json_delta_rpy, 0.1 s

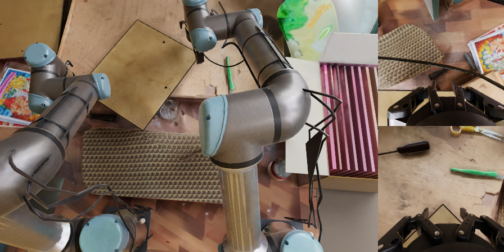R 705 61 39, 0 0 -100, -96 -28 0, 88. L 466 484 51, 0 0 -100, 49 87 0, 50. Camera 80 3 976, 31 7 -95, 8 -100 -4

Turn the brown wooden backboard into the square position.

{"right": {"position": {"x": -0.1, "y": 0.0, "z": -5.8}}, "left": {"position": {"x": 0.3, "y": -0.1, "z": -5.3}, "rotation": {"roll": 0.1, "pitch": -0.1, "yaw": 0.0}, "grip": 0.23}}
